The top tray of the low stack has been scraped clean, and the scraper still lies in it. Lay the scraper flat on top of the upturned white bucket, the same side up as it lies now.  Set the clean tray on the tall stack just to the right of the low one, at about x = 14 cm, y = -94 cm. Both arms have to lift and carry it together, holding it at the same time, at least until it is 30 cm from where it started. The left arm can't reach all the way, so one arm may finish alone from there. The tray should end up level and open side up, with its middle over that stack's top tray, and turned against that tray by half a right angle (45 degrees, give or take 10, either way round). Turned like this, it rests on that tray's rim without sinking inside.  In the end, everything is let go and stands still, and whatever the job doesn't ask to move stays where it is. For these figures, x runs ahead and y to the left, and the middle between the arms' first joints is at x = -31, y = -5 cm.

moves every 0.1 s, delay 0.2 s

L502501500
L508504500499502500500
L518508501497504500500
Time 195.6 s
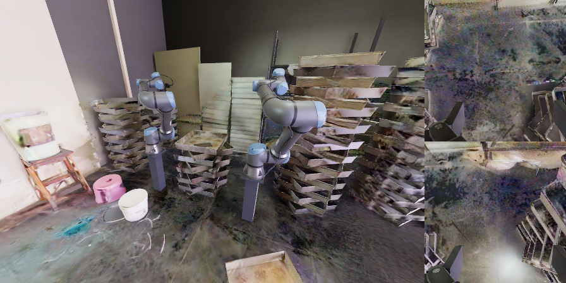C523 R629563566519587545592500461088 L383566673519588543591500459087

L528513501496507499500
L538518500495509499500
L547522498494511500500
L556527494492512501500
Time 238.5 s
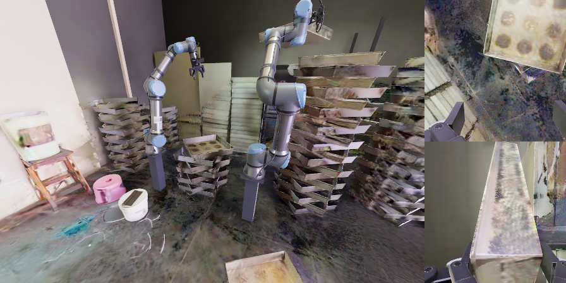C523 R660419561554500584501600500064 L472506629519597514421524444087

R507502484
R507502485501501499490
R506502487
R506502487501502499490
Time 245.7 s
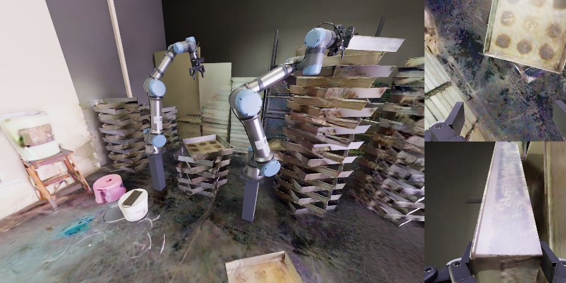C523 R684455499584495554503600503064 L472506629519597514421524444087

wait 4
R500501500
R500502500
R500503500
R500502500
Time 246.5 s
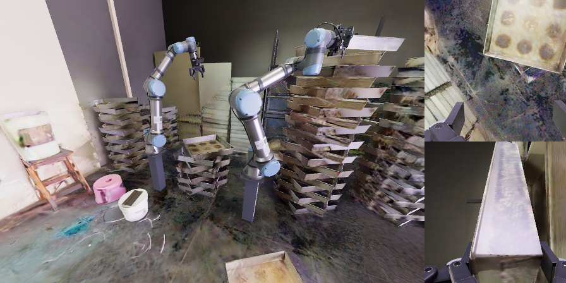C523 R683455499584495554504600504064 L472506629519597514421524444087

R500502500
R500502500
R500503500
R500503500
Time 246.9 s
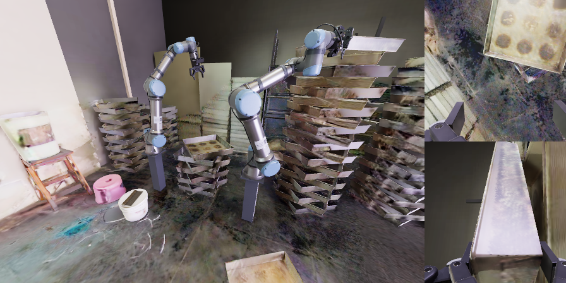C523 R684456499584495554504600504064 L472506629519597514421524444087

R500503500
R500502500
R500502500
R500502500
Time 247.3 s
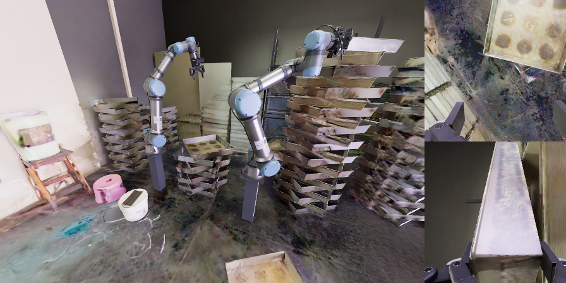C523 R684457499584495554504600504064 L472506629519597514421524444087

R500503500
R500502500
hold
R500501500
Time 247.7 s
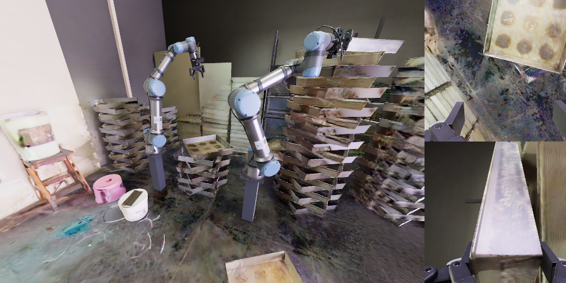C523 R684458499584495554504600504064 L472506629519597514421524444087

R500503500
R500502500
R501503500
R501503500
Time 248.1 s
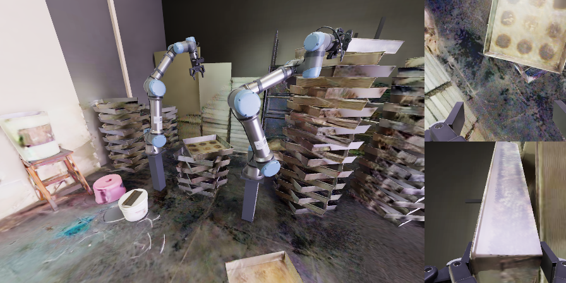C523 R683459499584495554504600504064 L472506629519597514421524444087

R501503500
R501503500
R501504500
R501503500
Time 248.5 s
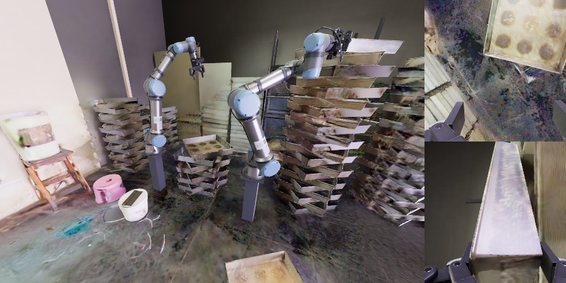C523 R683459499584495554504600504064 L472506629519597514421524444087

R500500500
R500500500
hold
hold
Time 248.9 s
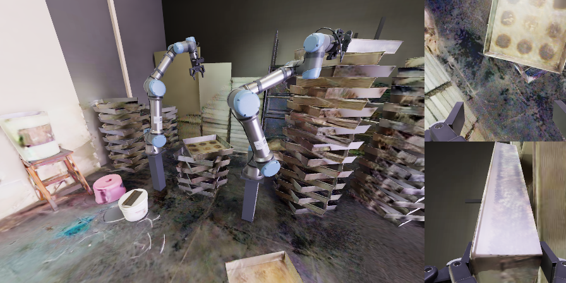C523 R683459498584495554504600503064 L472506629519597514421524444087

hold
R500501500500500500524
R500501500500500500524
R500501500500500500524
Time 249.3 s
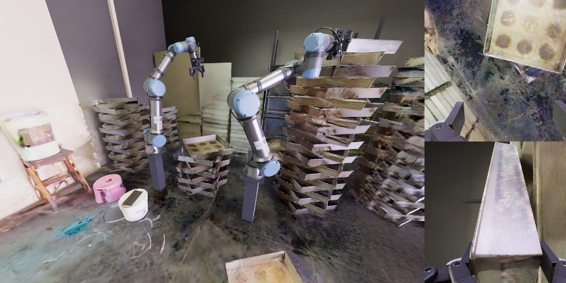C523 R683459498584495554504600503064 L472506629519597514421524444087

R499501499500500500519
R496501497500500500505
R491501494
R488501492
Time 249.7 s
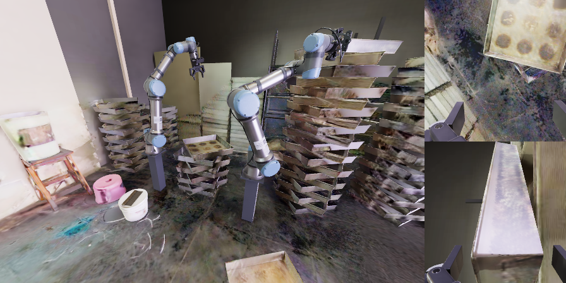C523 R682459498584494554504600504088 L472506629519597514421524444087

R487501491
R487501491
R488501491
R488501491
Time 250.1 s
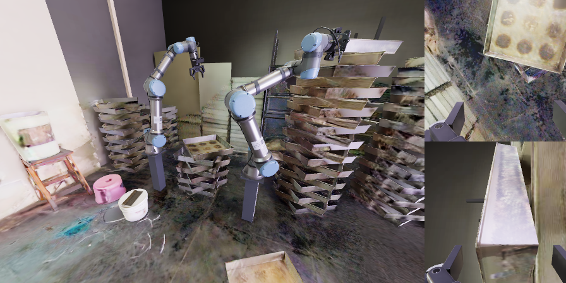C523 R678459495584494554505600504088 L472506629519597514421524444087

R488501492
R488501492
R489501493
R487493491
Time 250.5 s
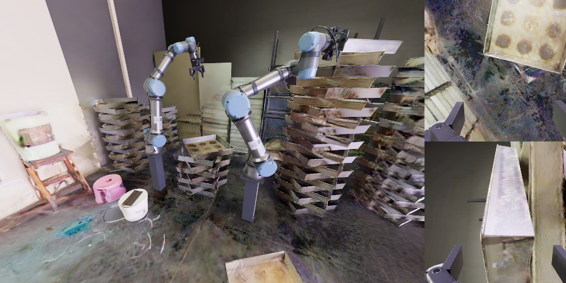C523 R674459492584494554505600504088 L472506629519597514421524444087

R483485489
R483480488
R486481490
R493489494
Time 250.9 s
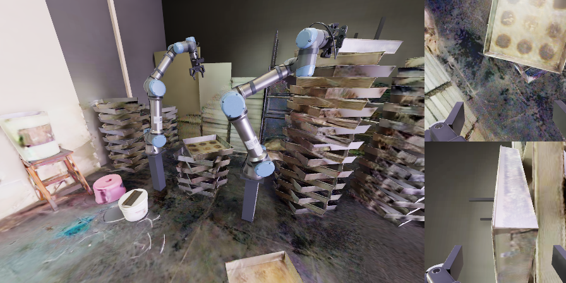C523 R668456489584494554505600504088 L472506629519597514421524444087

R498496498
hold
hold
hold
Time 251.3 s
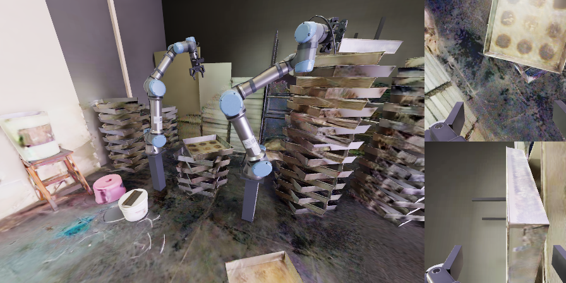C523 R665452487584494554505600504088 L472506629519597514421524444087

hold
hold
hold
hold
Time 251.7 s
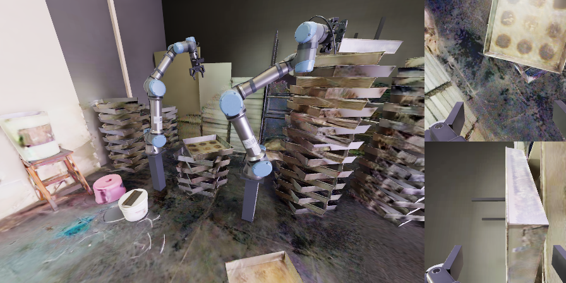C523 R665452487584494554504600504088 L472506629519597514421524444087

hold
hold
hold
hold
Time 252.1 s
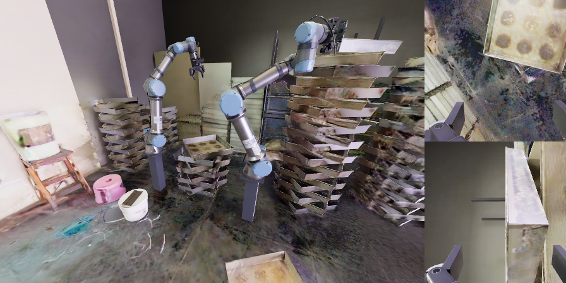C523 R665452487584494554504600504088 L472506629519597514421524444087

hold
hold
hold
